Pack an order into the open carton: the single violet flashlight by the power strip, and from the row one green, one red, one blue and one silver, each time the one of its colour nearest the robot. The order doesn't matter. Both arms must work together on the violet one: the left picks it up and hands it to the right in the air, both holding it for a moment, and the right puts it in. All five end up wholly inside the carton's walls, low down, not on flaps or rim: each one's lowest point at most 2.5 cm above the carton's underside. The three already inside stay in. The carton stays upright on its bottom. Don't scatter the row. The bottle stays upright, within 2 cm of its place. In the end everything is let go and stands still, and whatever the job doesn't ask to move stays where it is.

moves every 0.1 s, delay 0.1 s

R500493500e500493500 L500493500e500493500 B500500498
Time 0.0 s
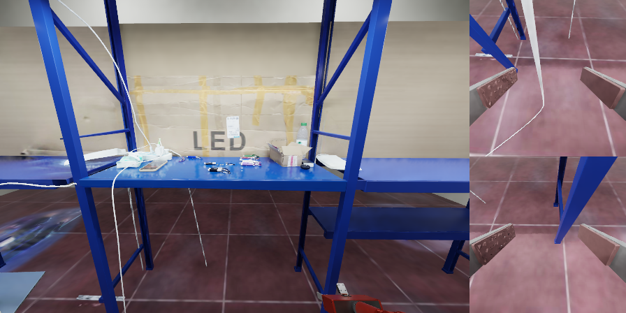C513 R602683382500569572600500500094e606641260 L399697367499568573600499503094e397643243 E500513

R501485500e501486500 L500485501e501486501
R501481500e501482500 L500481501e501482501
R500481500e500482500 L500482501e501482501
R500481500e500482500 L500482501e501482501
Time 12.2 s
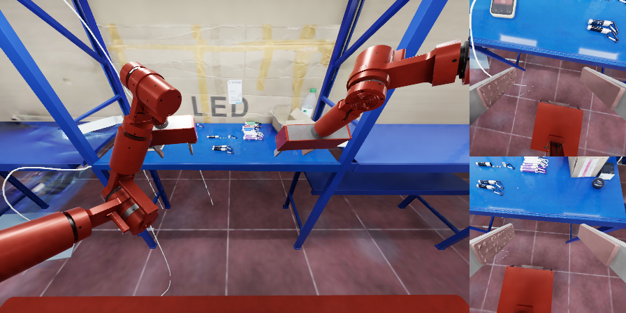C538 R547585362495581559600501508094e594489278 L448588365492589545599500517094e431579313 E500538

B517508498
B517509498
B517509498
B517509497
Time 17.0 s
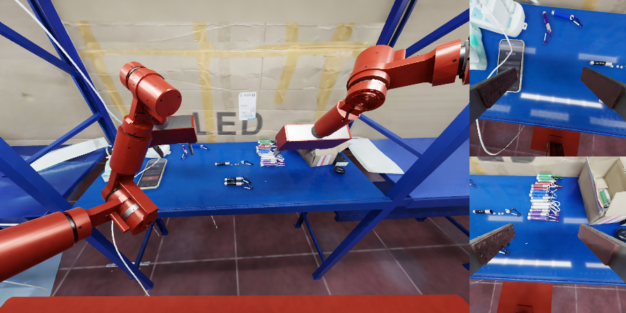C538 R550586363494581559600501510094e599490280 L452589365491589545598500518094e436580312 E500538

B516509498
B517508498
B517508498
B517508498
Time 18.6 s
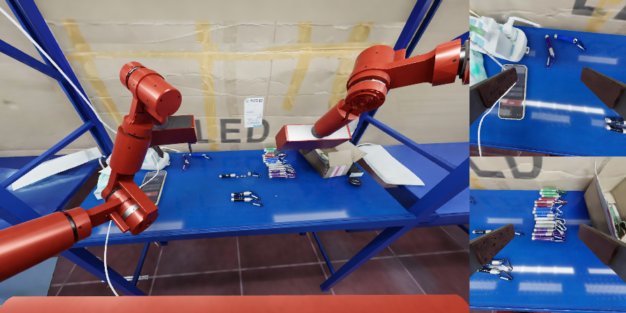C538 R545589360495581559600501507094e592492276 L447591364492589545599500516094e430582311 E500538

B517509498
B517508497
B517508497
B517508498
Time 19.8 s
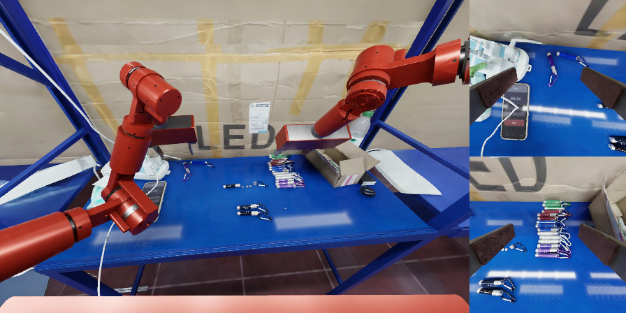C538 R549583362494581559600501510094e598486279 L451585364491589545598500518094e434576311 E500538

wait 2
L501502500499498499495
L502504501498496499495
L504507503496492499484
L506510505495489498485e497490504
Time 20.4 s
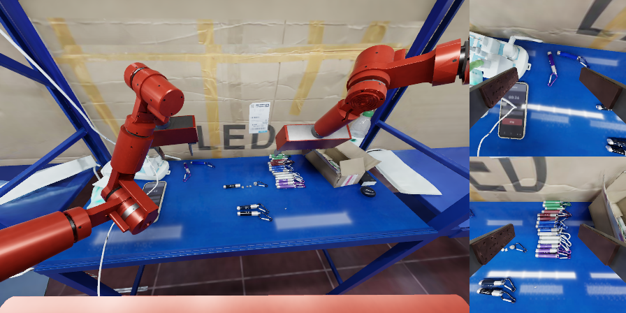C538 R549583362494581559600501510094e598486279 L451587364490590542597500524087e434576311 E500538

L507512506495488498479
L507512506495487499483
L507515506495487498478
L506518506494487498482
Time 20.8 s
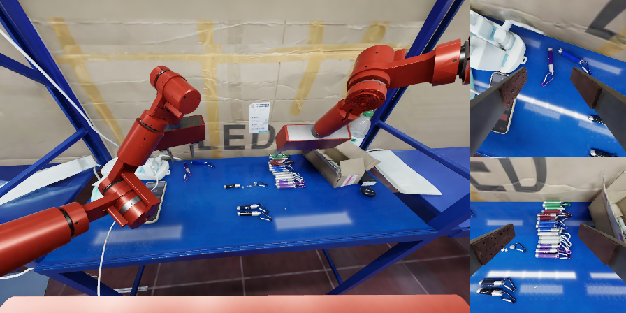C538 R549583362494581559600501510094e598486279 L454593367485593533591500542059e434572312 E500538

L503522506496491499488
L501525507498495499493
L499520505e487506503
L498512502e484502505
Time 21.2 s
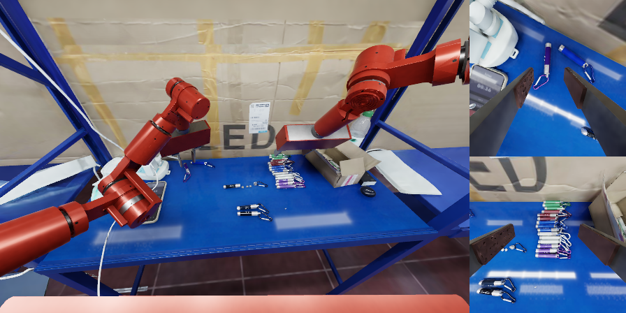C538 R549583362494581559600501510094e598486279 L455603369484595526585500553043e433572312 E500538

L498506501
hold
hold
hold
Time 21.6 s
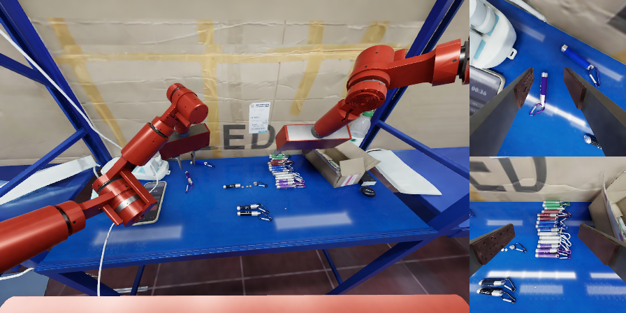C538 R549583362494581559600501510094e598486279 L454604370484595526585500553043e430572313 E500538

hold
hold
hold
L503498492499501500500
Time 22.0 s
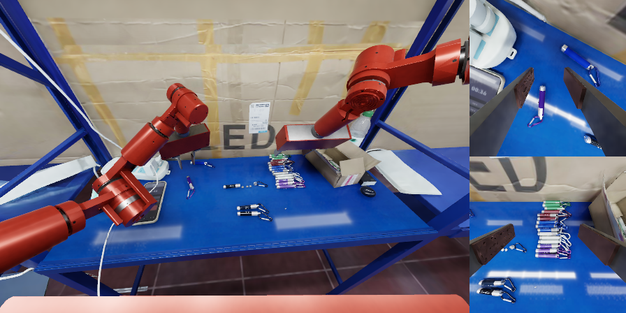C538 R549583362494581559600501510094e598486279 L454604370484595526585500553043e430572313 E500538

L507497483498502499500
L513496469497503498500
L516495459496504498500e504507497
L511501473497503499500e496503501
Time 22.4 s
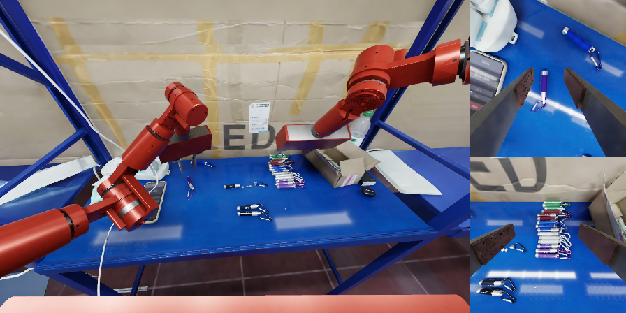C538 R549583362494581559600501510094e598486279 L459602360487596524587500550043e432574312 E500538

L503507491
L500505498
hold
hold
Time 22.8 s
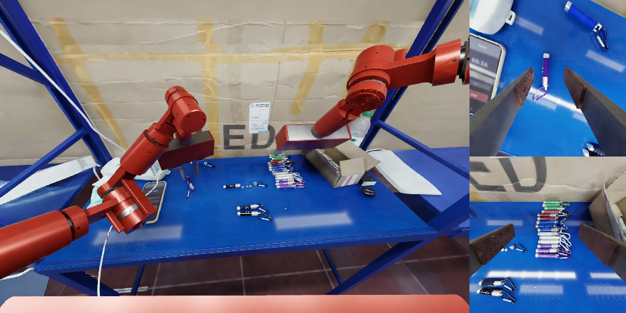C538 R549583362494581559600501510094e598486279 L461604355487597522588501548043e431576312 E500538

hold
L500503499
L501506498499500499500
L501511495
L501516493e486507502
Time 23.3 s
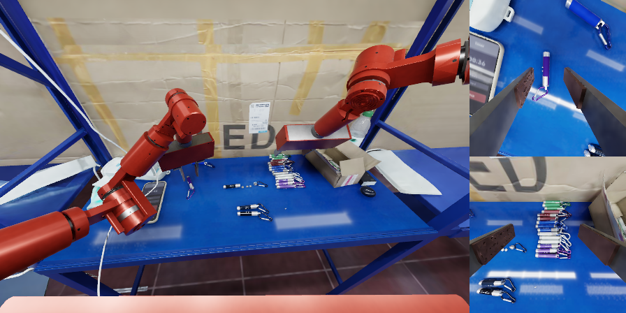C538 R549583362494581559600501510094e598486279 L461606355488597521588500548043e431577312 E500538

L501518492e483507503
L500518492
L501513494
L501508497499499500500
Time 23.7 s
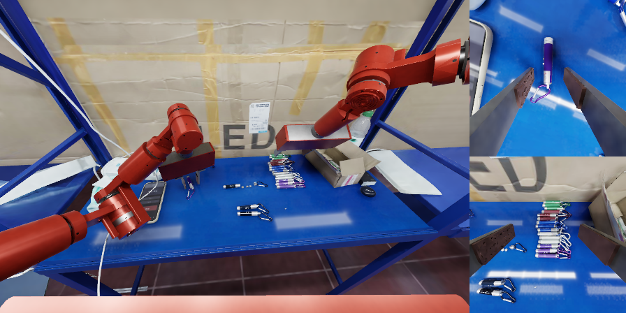C538 R549583362494581559600501510094e598486279 L461613351488597521588500548043e426581312 E500538

L500504499500499499460e491496504
L500501500500500499460e491495504
L499500500500501501473
L500500500500500500488
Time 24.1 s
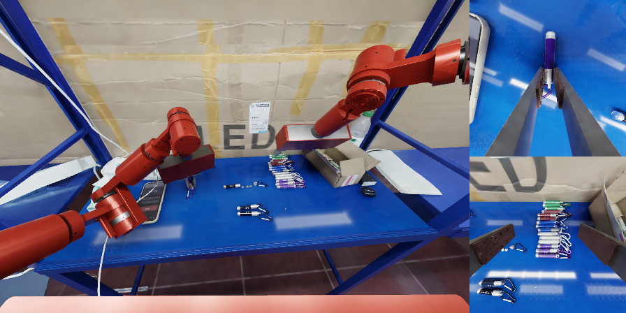C538 R549583362494581559600501510094e598486279 L461614351488597521587500549013e424581312 E500538

L500500500500500500488
L501500500500500500488
R496498501498500503500 L501494500
R493497501496499506500 L501488500
R487494502492498512486 L503474499500501499490
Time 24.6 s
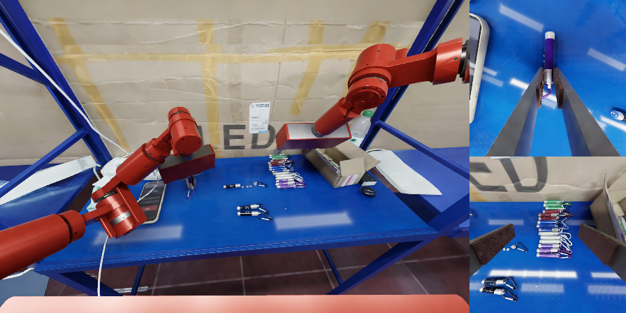C538 R548582362491582557599503510094e601488280 L462613351488597521587500549013e425580313 E500538

R482491502488497517486 L505462499500501498490e500468508
R479491502486497520482 L524460502503505488490e496472507
R478490503486498521486 L540463505505509479490
R479490503486498521482 L550469505505512476490
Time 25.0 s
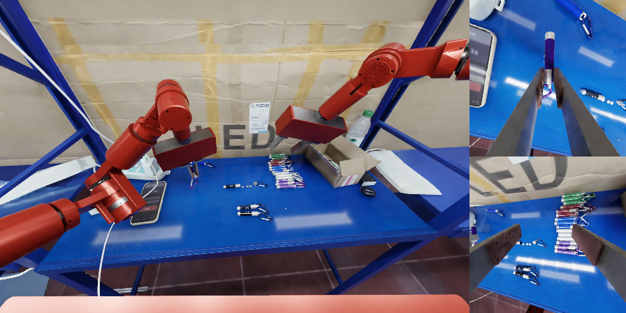C538 R540579363468585542595529512073e614497289 L469598351502597524589488544013e425571315 E500538

R479490502485497521486 L556473505506512474490
R477491502485497521482 L560480505505512475490
R476492503485497521486 L561485506505511476490e497512498
R474501503488497517488 L560489505504510478490e496513498
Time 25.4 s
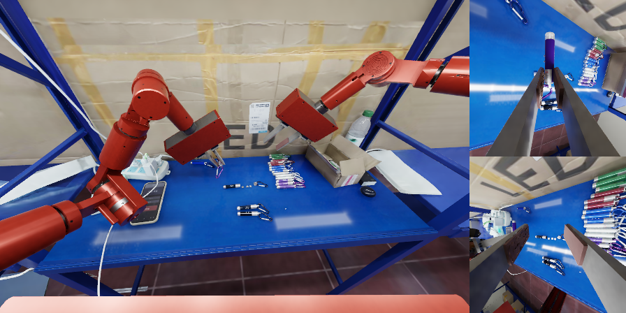C538 R529574364438576519578562506047e622513301 L497587355546584528582448523013e426575314 E500538

R472510504491498512491e496537523 L557493505504510480490
R479511502496499506500e495527516 L542496503503507486490
R489510501 L526498502501504491490
R495505500 L512499501501502496490e492498503
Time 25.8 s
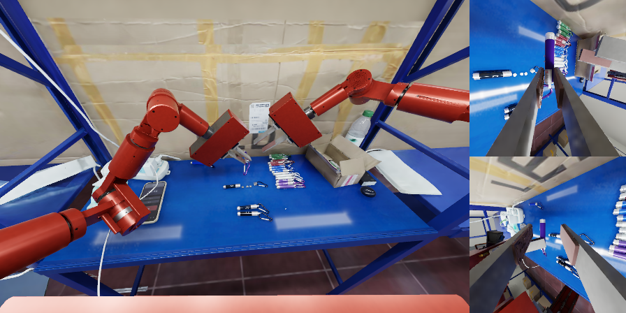C538 R522578366430571512571570502040e622523307 L514586356565572526572431513013e426580312 E500538

R499501501 L503499500e490495504
hold
hold
hold
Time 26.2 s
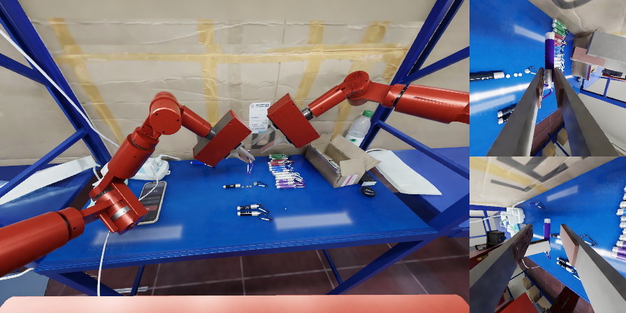C538 R521579366430570512571570502039e621524308 L516586356566570525570430512013e424579313 E500538

hold
R498502500
R496504500
R492507501
R489510502 Le488491505
R488512502 Le486490506
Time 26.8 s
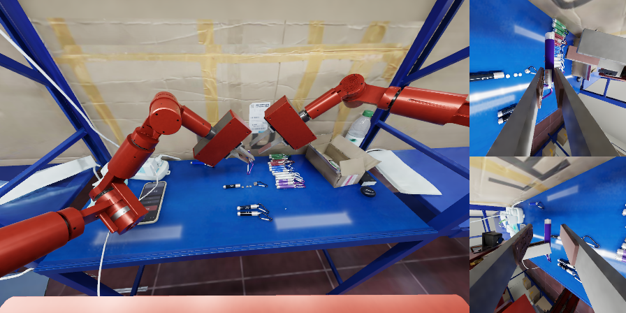C538 R518581366430570512571570502039e619525309 L516585356567570525570429511013e424579313 E500538

R489512502
R492509501
R495505500e497508504
R497502500499500500461e499507503
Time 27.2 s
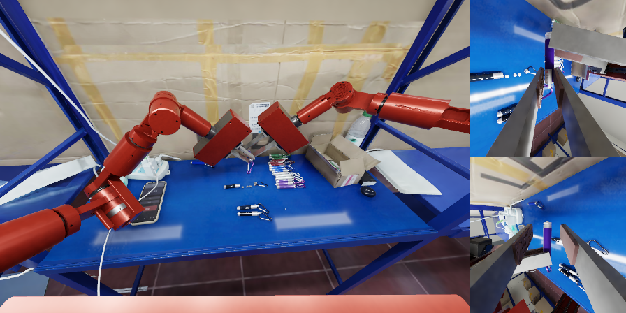C538 R514585366430570512571570502039e617527310 L516585356567570525570430511013e422577314 E500538

R499500500499500500461 Le492494503
R500500500500500500477 Le493494503
R500500500500500500489
R500500500500500500489
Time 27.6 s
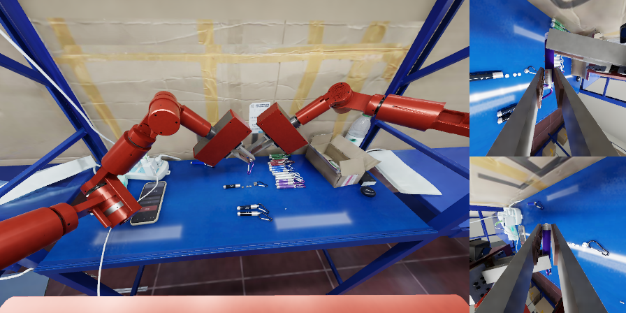C538 R514585367430571512571570502012e616529311 L516585356567570525570429511013e420576315 E500538

R500500500500500500489
hold
hold
hold
hold
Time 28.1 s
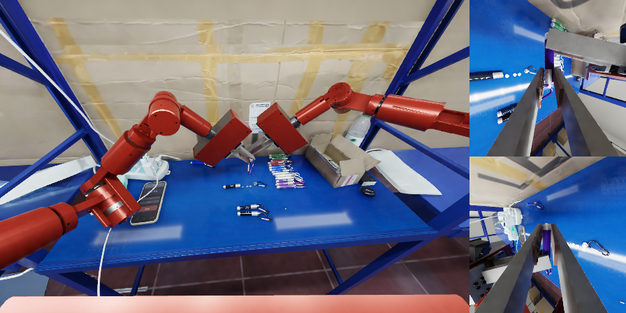C538 R514585367430571512571570501012e616529311 L516585356567570525570429511013e420576315 E500538

hold
hold
L500500500500500500530
L500500500500500500530
L500500500500500500520
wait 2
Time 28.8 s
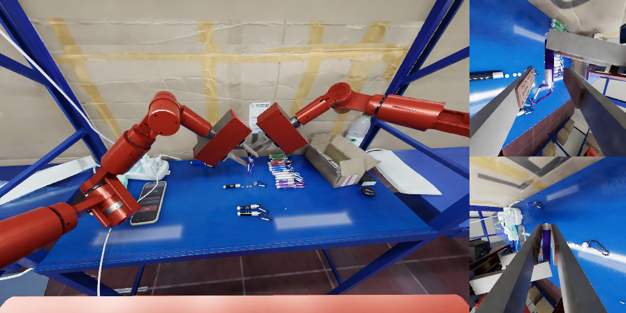C538 R514585367430571512571570501012e617529311 L516585356567570525570429511042e419576315 E500538

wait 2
R509497501501500499490 L494497499
R517494502501499497490 L488494499
R536489505503499492490 L476489499
R550485506504499489490 L467485497
R558486513506499485490 L473488498500499501500
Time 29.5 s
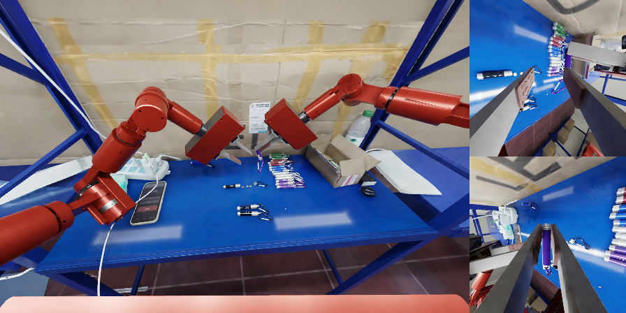C538 R525582367436576513576564505012e619525309 L509582355567570525570429511042e415575315 E500538

R560490517508498481490 L483492499
R560492520509498478490 L492495500
R560493521509498477490 L497498501
R560495521508498478490
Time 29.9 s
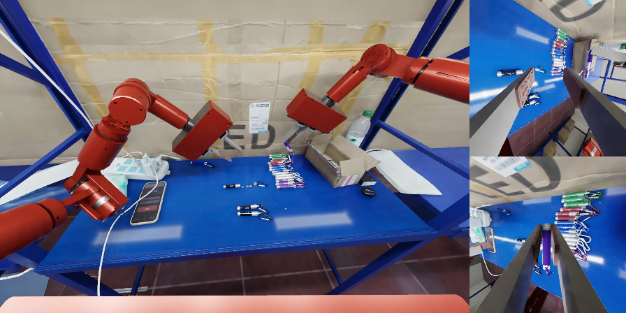C538 R551579375459589521591539513012e620516304 L503579355566571526570430512042e411574316 E500538

R560497520508498479490
R560501518507498481490
R560504516506499484490
R559510513504499488490 Le504504499
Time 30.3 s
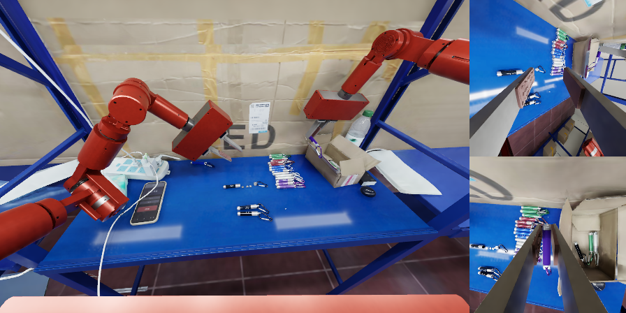C538 R579579385489594532598505519012e620511301 L502579355566571526570430512042e411574316 E500538

R557513511503499491490 Le504504499
R541510507502500494490
R525507504502500497490
R511503502
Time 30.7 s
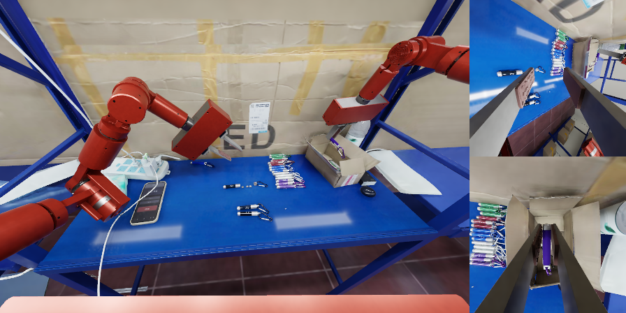C538 R597582388497594535598495520012e625512300 L502578355566571526570430512042e412574316 E500538

R504500501e498497499
Re496497500
hold
hold
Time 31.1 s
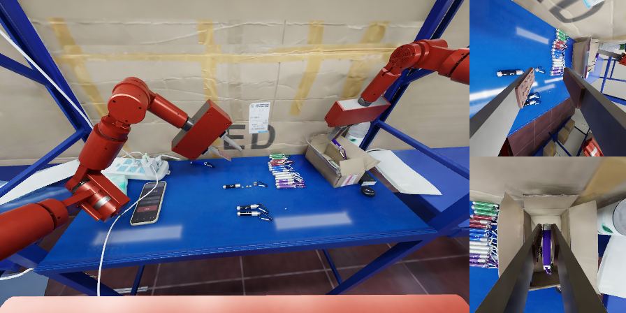C538 R598583388498593536598495520012e626512299 L502578355566571526570430512042e412574316 E500538

hold
R500505500499501499490
R499510499498501499490
R499520499496501499490
R500528499495501499490
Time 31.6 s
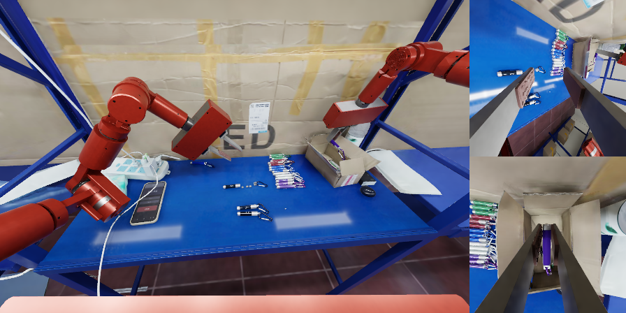C538 R598586388499594534598494519012e625513300 L502578355566571526570430512042e412574316 E500538

R500533497495501499490
R501534495495501499490
R502532493495501499490
R502530491495501499490
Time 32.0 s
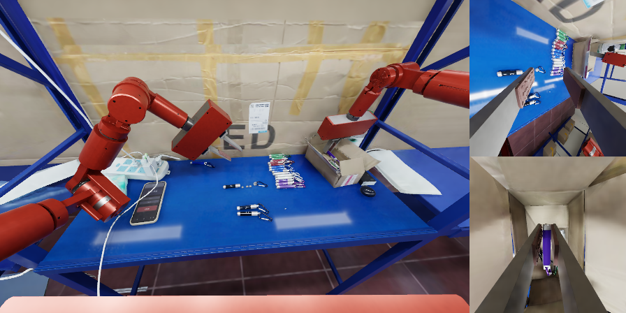C538 R599601386501597526598494518012e623519305 L502578355566571526570430512042e412574316 E500538

R501522493496500499490
R501514495
R501506498499500500515
R501500500500500500515
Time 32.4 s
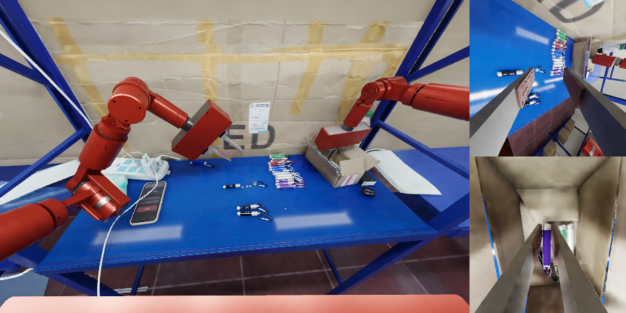C538 R599608384502597522598494518015e623522306 L502578355566571526570430512042e412574316 E500538

R500499500500500500508
hold
hold
hold
